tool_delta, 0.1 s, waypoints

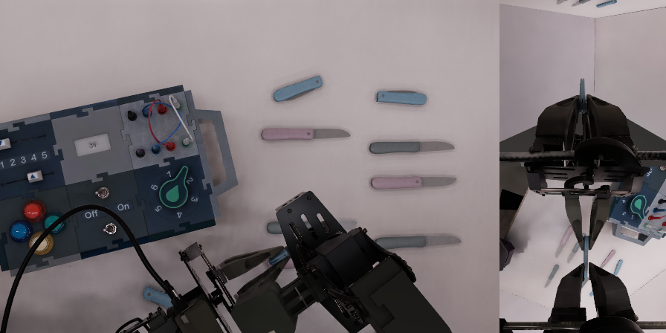R 137 610 -46, -5 100 7, -54 -8 84, 6. L 110 650 -59, 84 -1 54, -54 1 84, 8. Camera 844, 11 99 9, 99 -11 0

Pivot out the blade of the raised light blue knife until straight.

R501502512504500500499 L499499500500500500492
